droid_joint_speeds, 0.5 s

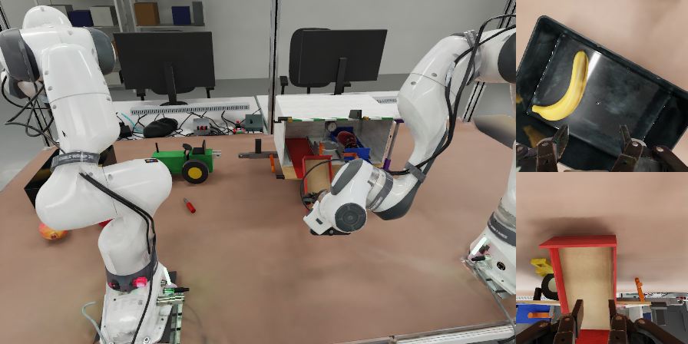R joints 63 27 24 -123 -79 102 -33, 241 -28 119, 88 -11 -46, 11 99 -4, 29. L joints 24 27 6 -92 -3 122 91, 592 874 189, 1 1 -100, -86 -52 -1, 59. Camera -546 287 723, 84 -11 -53, -13 -99 1

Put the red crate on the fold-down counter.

[0.20, 0.25, -0.10, 0.13, -0.18, -0.26, 0.18, 0.65, 0.00, 0.00, 0.00, 0.00, 0.00, 0.00, 0.00, 0.29]
